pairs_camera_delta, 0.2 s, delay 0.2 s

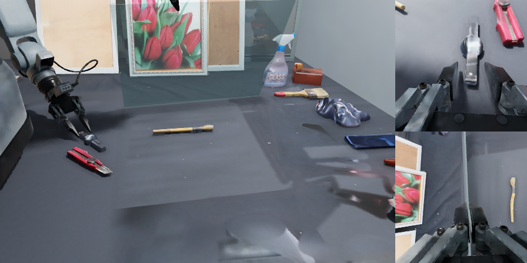R -53 -323 812, 27 49 82, 20 81 -55, 3. L -333 1 907, 61 78 -16, -65 37 -67, 36. Camera 460, 0 -87 -49

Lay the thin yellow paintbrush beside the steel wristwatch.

R: grip=-3 | L: position x=+6 y=-30 z=-14 rotation rx=+0.0 ry=-0.4 rz=-0.1 grip=+1
